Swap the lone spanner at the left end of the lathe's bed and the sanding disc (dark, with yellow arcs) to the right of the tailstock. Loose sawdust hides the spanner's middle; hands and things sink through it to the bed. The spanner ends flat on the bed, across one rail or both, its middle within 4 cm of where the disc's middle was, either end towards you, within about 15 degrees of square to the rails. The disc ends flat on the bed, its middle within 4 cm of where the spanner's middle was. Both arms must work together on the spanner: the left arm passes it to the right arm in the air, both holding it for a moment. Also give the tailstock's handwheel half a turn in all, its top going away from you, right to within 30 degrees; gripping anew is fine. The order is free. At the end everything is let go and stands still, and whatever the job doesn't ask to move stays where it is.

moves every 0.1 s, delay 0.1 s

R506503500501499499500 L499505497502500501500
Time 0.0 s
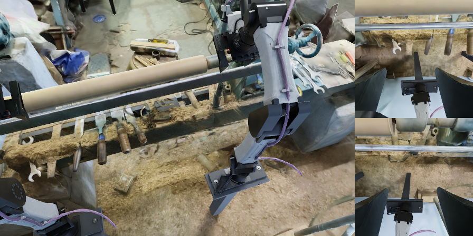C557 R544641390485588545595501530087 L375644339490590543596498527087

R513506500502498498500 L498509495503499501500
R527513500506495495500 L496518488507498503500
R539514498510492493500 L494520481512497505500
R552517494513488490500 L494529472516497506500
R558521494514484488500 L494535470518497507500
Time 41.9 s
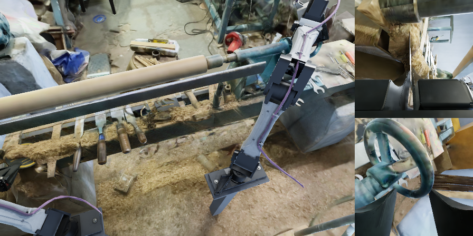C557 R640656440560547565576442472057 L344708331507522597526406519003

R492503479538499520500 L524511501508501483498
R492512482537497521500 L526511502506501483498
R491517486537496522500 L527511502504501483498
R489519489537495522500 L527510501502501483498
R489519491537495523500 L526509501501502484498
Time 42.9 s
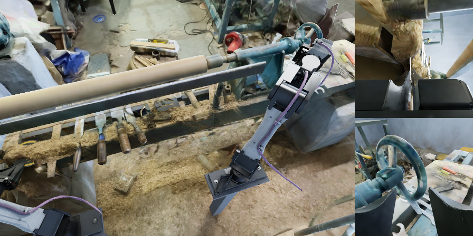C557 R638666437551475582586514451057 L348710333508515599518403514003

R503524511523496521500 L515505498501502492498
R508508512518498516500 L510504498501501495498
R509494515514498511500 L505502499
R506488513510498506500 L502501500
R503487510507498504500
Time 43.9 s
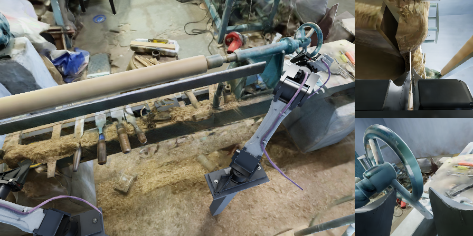C557 R642671442555466576582538458057 L352712332510513599512401512003

R499499503
hold
hold
hold
hold
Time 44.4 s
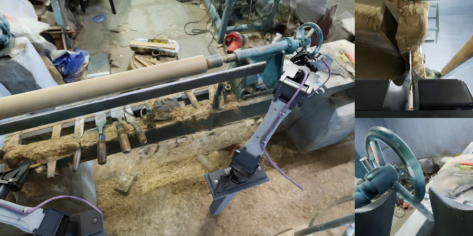C557 R642671442555466576582540459057 L352712332510513599512401512003

R500500500500500500460 L500501500500500500540
R500500500500500500460 L500502500500500500540
R500500500500500500460 L500503500500500500540
R499500501500500500460 L501502500500500500520
R499500501500500500460 L501501500500500500513
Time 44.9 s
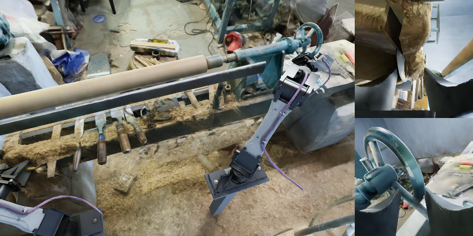C557 R642671442555466576582541459041 L351713332509514599512402513057

R499500501 L501501500
R500498500496500499490
R500497499493500497490
R500491497485499494490
R501487495477500491490 L501498500
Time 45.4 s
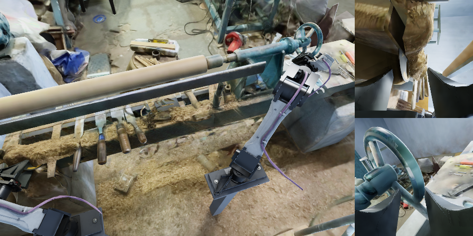C557 R642671442555470578581541459041 L351713332509515598512402514060

R501481494470500485490 L501498498
R501476492467500479490 L501498497
R501472494466499476490 L501498494
R501471495466498475490 L499497492502501502500
R500470498467497474490 L496494489503501505500
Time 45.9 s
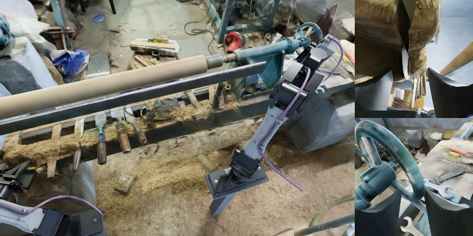C557 R643669440552506585584515447039 L354715331511516598504401516060

R499468500468496474490 L491492487503501509500
R498466504469496474490 L489491486504501513500
R497465507469495474490 L487490487505501517500
R496465511470494474490 L486490487505501518500
R495467514470494476490 L487491488505501517500
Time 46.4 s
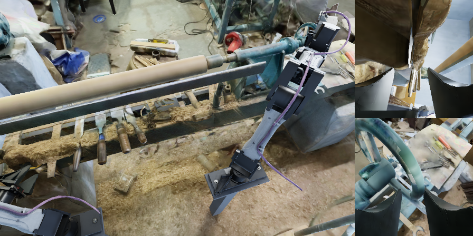C557 R643663439553539576585477452037 L355714326512517598497401517060

R494469516472493478490 L487492488504501518500
R493472519473493479490 L488493488502500517500
R493475520477492482490 L489488488498501517510
R493478521481492484490 L490482489494501514510
R493481521486492486490 L489471490488502515506
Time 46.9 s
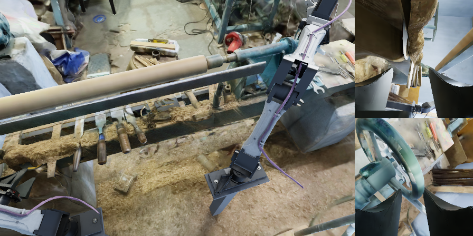C557 R643657440558559556580448472037 L356711322514518597501402518069

R493484520490493489490 L487462491483502516500
R493487519495493491490 L487461491482501514500
R493488518498494493490 L490464492481501510500
R493490517501494495490 L492474493485500506500
R494491517503494495490 L492480495488500505500
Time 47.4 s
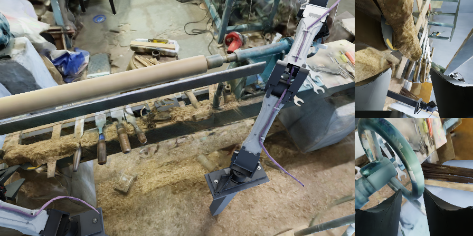C557 R642655441561563548577439481037 L355699319513539591515408537069

R494492517504494496520 L493487497492500504500
R494493516504494497520 L493489498496500504500
R494494515504494498518 L493489499498500505500
R496501504499496501500 L492488500499500505500
L492487500500500505500
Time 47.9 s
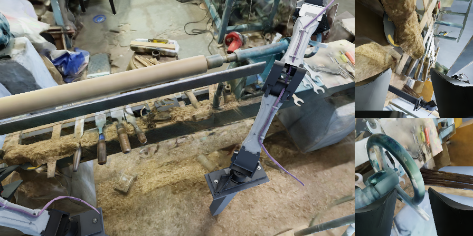C557 R640653446560559554576437484056 L355698318513545588514411543069

L492487500500500505500
R503500499 L493489500501500505500
R503500498 L496494500500500503500
R503500498 L499497500
R502499497
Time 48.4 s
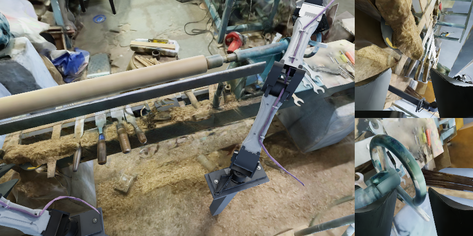C557 R640653447560559554576437485056 L353695318511545588518412543069

R500499497501501500500
R497497495502501500500
R494494489502501501500
R490482484504501502500
R489479484506501502500
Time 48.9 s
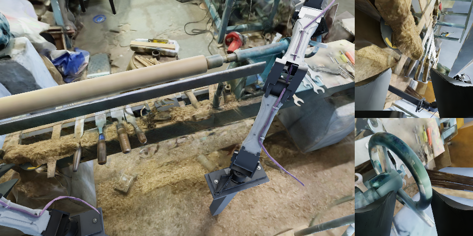C557 R641656446560560553576437485057 L353695318511545588518412543069

R485475481509501503500
R482473476510500504500
R479472469515500506513
R478474467520500507513
R480481463526501509508
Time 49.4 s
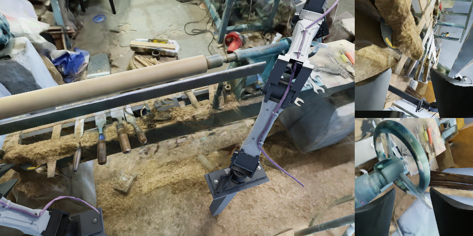C557 R635652439558554561578442478069 L353695318511545588518412543069

R486488459530501512500
R490497460529501514500
R490503464528500514500
R488504474522499513500
R487504480516498511500
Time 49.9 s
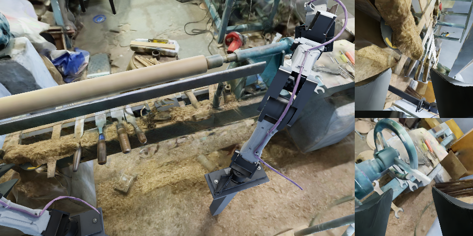C557 R633651427555533577582461458070 L353695318511545588518412543069

R490498487511499508500
R492495490507499505500
R494492492505500503500
R496490492504501501500
R497490492504501500500
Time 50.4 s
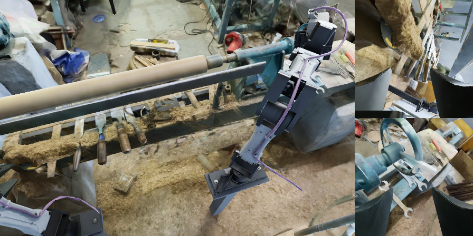C557 R631653426552532580585469457070 L353695318511545588518412543069

R497490491504501500500
R498491493503501500500
R499495496
hold
R500503499
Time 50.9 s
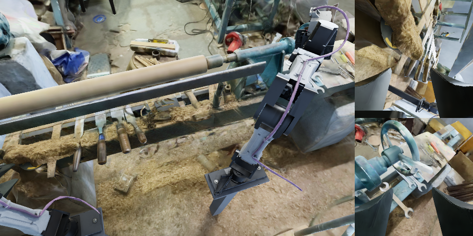C557 R630650424552528580585471455070 L353695318511545588518412543069

R501502499
R501501500
hold
hold
hold
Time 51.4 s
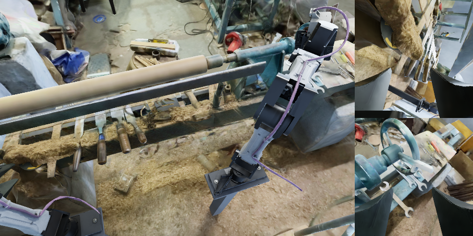C557 R630650423552529580585471455070 L353695318511545588518412543069

hold
hold
hold
hold
hold
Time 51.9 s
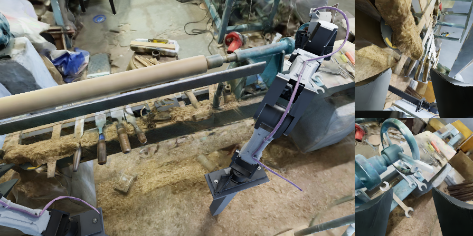C557 R630650423552529580585471455070 L353695318511545588518412543069

hold
hold
hold
hold
hold
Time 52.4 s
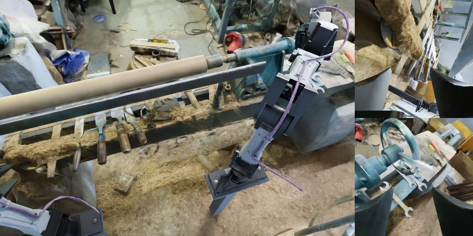C557 R630650423552529580585471455070 L353695318511545588518412543069

done
